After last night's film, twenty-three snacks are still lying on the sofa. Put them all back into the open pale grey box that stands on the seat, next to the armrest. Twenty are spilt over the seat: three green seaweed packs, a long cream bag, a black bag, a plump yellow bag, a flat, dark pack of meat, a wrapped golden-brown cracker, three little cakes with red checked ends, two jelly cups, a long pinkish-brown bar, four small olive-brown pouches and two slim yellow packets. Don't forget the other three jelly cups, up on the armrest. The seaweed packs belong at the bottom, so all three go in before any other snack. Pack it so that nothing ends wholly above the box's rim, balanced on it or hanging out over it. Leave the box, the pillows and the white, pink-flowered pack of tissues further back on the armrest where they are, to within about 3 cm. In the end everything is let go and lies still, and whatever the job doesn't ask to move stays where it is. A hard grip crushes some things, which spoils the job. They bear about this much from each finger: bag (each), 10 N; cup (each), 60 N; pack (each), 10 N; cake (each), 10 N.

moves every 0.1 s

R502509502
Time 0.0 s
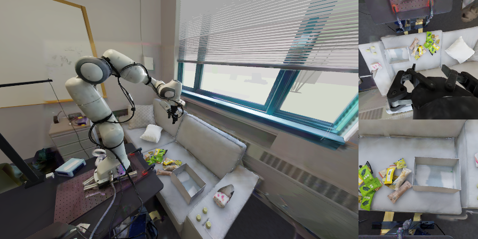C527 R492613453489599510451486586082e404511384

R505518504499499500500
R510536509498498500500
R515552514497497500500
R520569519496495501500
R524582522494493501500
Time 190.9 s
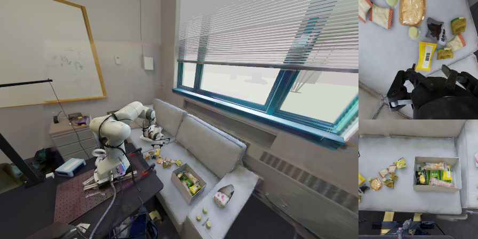C527 R444757524496600500400496495082e429598464

R503509500
R501505501
hold
hold
R500497500
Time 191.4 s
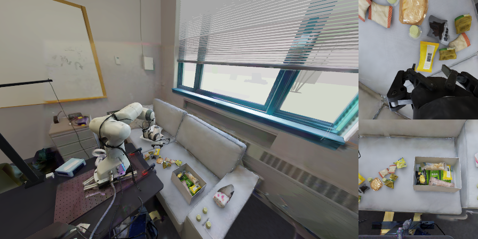C527 R445760524498600500400498495082e427601464

R500497498
R500498498
R500498498
R500498498
R500498498
R500498499
R500498499
R500498499
R500498499
R500498499
R499498498
R499498498
R499499498
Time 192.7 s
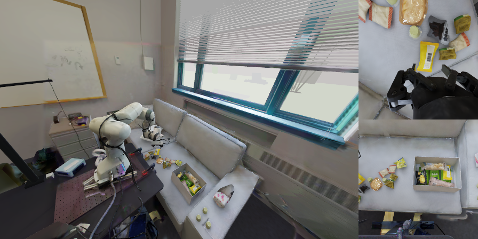C527 R445759524497600499400497496082e427600464

hold
hold
hold
hold
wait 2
R499503500501505500493
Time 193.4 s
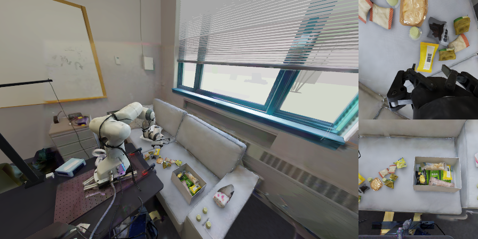C527 R445759523497600499400497495082e427600464

R499506498501510500493
R499507498501512499495
R499509500501509499500
R499512502501506498500
R500514503502504498500
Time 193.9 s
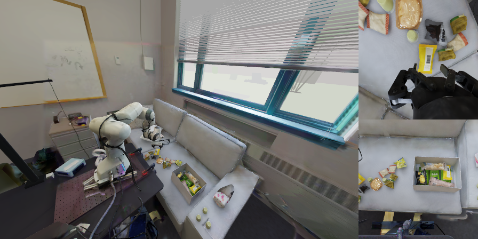C527 R445760522496600498400496503075e427600464

R500517503502503498500
R500517505502503498500
R501519507502503498500
R501519509502503497500
R501520509503503497500
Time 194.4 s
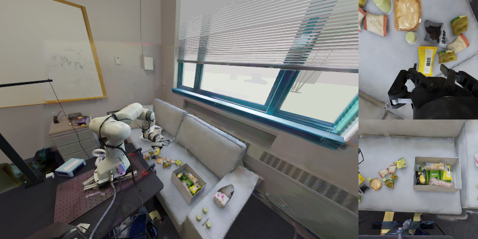C527 R444763521496600498400496504075e427602464

R501521509502503497500
R502520509502502497500
R502520509502502497500
R502520509502502498500
R502518509502502498500
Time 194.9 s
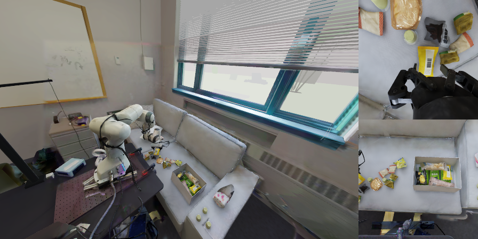C527 R444766521496600498400496504075e427606463

R502519508502502498500
R502519508502502498500
R502517507502502498500
R502517507502502498500
R502516507502502498500
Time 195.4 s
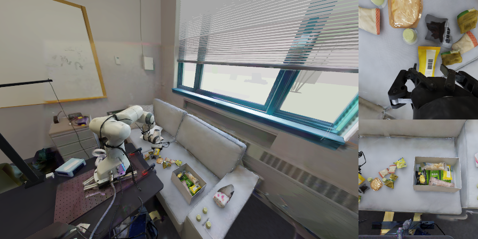C527 R444769521496600499400496504075e427609463

R502516507502502498500
R502516507501502498500
R502515507501502498500
R502513507501502498500
R502511506501502498500
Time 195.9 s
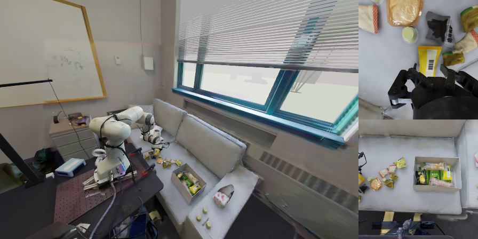C527 R444771522496600499400496504075e427611462

R501510505501502498500
R501510505501502498500
R501510505501502498500
R501509505
R502506504
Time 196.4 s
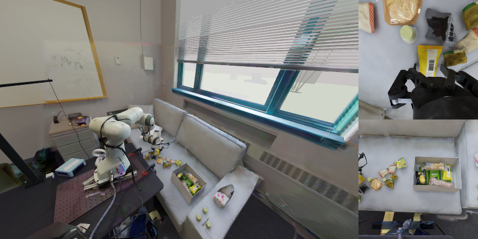C527 R444773522497600500400497506075e426613462

R502503504
R502500503
R502499501
R501498500
R501499498
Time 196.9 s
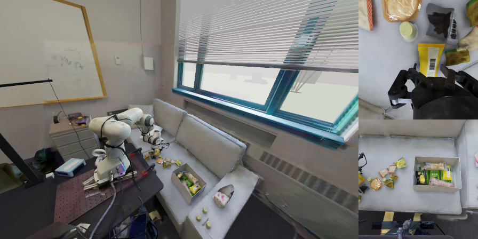C527 R445773523498600500400498506075e425615462

R500499498
R500499498
R500499498
R500499498
R500499498
R500499498
R500499498
R500499498
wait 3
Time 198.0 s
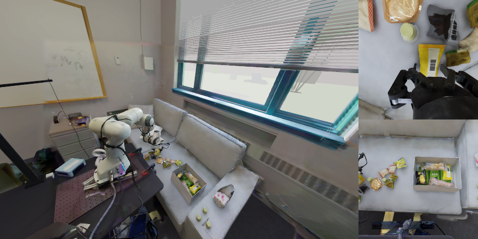C527 R445774523498600500400498506075e425615462

R499498500
R499498501500500500495
R499498501500500500495
R499498501500500500495
R499498501
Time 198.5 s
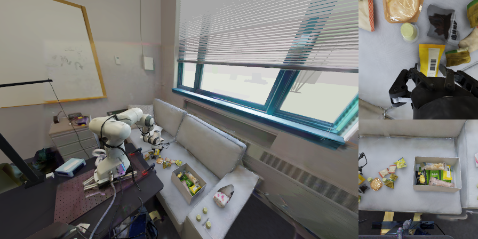C527 R445773523498600500400498506070e425615462

hold
hold
hold
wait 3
R499500500500500500505
R499500500500500500505
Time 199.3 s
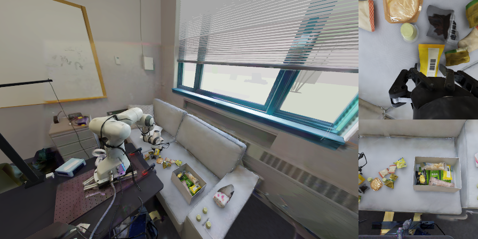C527 R445773523498600500400498506073e425615462

R499500500500500500496
R500500500500500500494
hold
hold
hold
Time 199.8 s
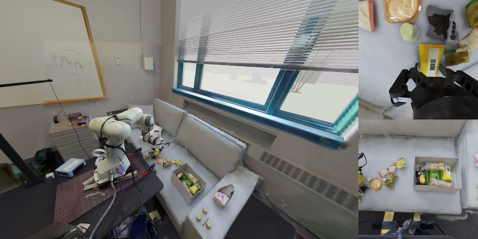C527 R444773523498600500400498506069e425615462

hold
R500501500500500500505
R500501500500500500505
R500501500500500500496
R500500500500500500494
hold
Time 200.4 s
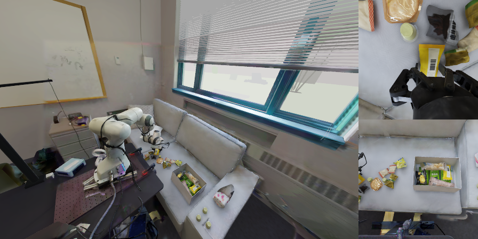C527 R444773523498600500400498506067e425614462

hold
hold
hold
R500500500500500500510
R500500500500500500510
